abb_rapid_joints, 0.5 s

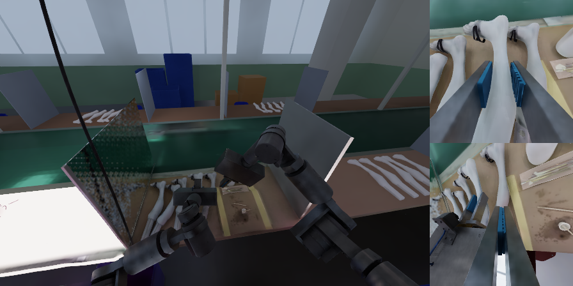R joints 165 -107 49 68 47 -102 -108, 439 -33 127, 22 39 -89, -12 -90 -43, 0. L joints -108 -113 159 -89 37 98 -61, 468 67 52, 74 2 -67, 2 -100 -1, 22. Torso joints 139. Base. Camera 54 -1 585, 82 1 -57, 1 -100 1
T_ROB_R: MoveAbsJ [164.9,-106.5,49.0,67.9,47.2,-102.0,-108.2], vmax, fine, tool0;
T_ROB_R: g_MoveTo 0.0;
T_ROB_L: MoveAbsJ [-108.2,-113.0,158.6,-89.3,37.0,98.2,-60.7], vmax, fine, tool0;
T_ROB_L: g_MoveTo 22.1;
Set_torso [139.0];
Set_base [0.0,0.0,0.0];

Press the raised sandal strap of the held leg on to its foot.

T_ROB_R: MoveAbsJ [164.6,-106.8,49.1,66.0,48.1,-97.5,-107.2], vmax, fine, tool0;
T_ROB_L: MoveAbsJ [-108.4,-112.1,160.7,-96.3,36.1,102.3,-55.7], vmax, fine, tool0;
T_ROB_L: g_MoveTo 0.0;
Set_base [0.0,0.1,0.0];
